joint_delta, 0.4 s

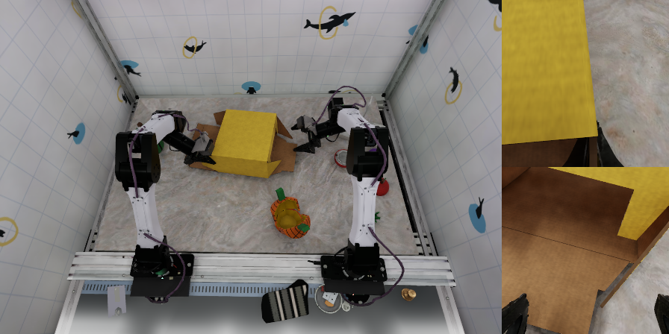R joints 3 141 110 -55 -60 -93, 476 -148 58, 2 87 -50, 99 5 12, 91. L joints -3 126 92 -71 49 109, 359 166 79, -19 -74 -64, -97 25 0, 3. Camera -165 -14 946, 50 4 -87, 2 -100 -3

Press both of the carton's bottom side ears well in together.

R511539538393483470501 L500500500500500498497
